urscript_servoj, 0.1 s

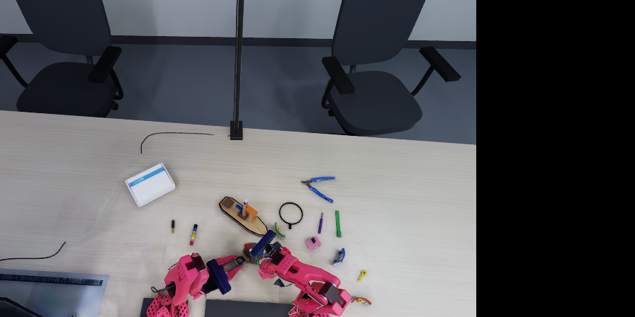R joints -51 -20 53 51 -104, 101 -78 18, 7 7 -99, -57 82 2, 5. L joints 58 25 80 -80 93, 121 14 18, 50 -75 -43, -83 -56 0, 19. Camera -105 24 878, 57 0 -82, 4 -100 3
servoj([-0.8931, -0.3568, 0.9314, 0.8905, -1.8132]) # right
rq_move(244) # right
servoj([1.0050, 0.4415, 1.4004, -1.4038, 1.6152]) # left
rq_move(212) # left

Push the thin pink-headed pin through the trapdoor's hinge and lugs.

servoj([-0.8851, -0.3656, 0.9409, 0.8718, -1.8058]) # right
rq_move(255) # right
servoj([1.0060, 0.3825, 1.4125, -1.3261, 1.6187]) # left
rq_move(255) # left
